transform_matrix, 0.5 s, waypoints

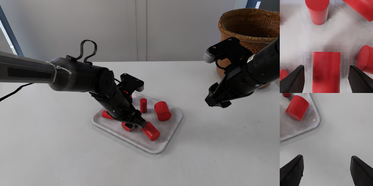R 362 -205 162, 47 21 -86, 58 -81 12, 60. L 390 26 35, 31 -26 -91, -64 -77 0, 56. Camera -3 -26 472, 77 4 -64, 3 -100 -2
right matrix: 0.664 0.580 0.472 0.362 0.551 -0.806 0.214 -0.205 0.505 0.118 -0.855 0.162; gripper: 0.060
left matrix: 0.706 -0.636 0.313 0.390 -0.580 -0.772 -0.261 0.026 0.408 0.002 -0.913 0.035; gripper: 0.056

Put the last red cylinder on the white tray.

right matrix: 0.668 0.571 0.478 0.362 0.546 -0.812 0.208 -0.208 0.506 0.122 -0.854 0.161; gripper: 0.061
left matrix: 0.693 -0.632 0.347 0.364 -0.570 -0.775 -0.272 0.045 0.440 -0.009 -0.898 0.099; gripper: 0.066
